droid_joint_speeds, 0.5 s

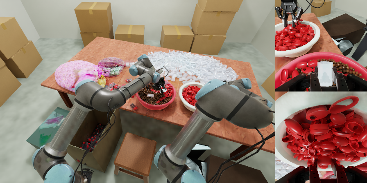R joints 43 -60 90 -108 -47 -106, 649 -537 140, 40 57 -72, -82 58 0, 36. L joints 54 -34 44 -101 -135 270, 649 -232 152, -41 -58 -71, -81 58 0, 35. Camera -129 -55 952, 69 3 -73, 4 -100 0

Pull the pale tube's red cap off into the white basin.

[0.00, 0.00, 0.00, 0.00, 0.00, 0.00, 0.77, 0.00, 0.00, 0.00, 0.00, 0.00, 0.00, 0.82]
